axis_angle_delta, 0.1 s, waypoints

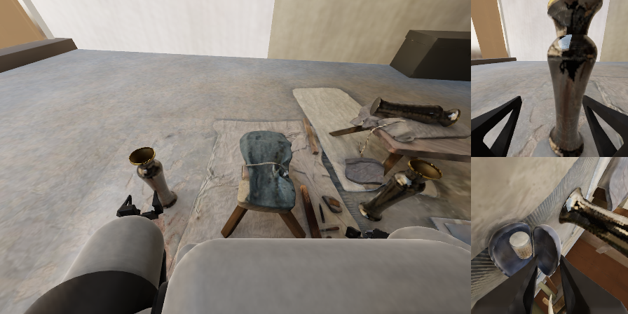R 290 -524 50, 50 -67 -55, 63 -16 76, 31. L 402 414 169, 96 22 18, 23 -97 0, 90. Base. Camera 64 60 731, 70 0 -71, 0 -100 1

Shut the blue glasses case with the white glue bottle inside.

right position: 0.4 -0.2 -0.4; rotation: 0.16 0.95 -0.26 9.4; gripper: 3.2
left position: 0.0 -0.1 0.0; rotation: -0.20 -0.96 -0.21 0.9; gripper: 9.0
base: 0.0 0.0 -0.1
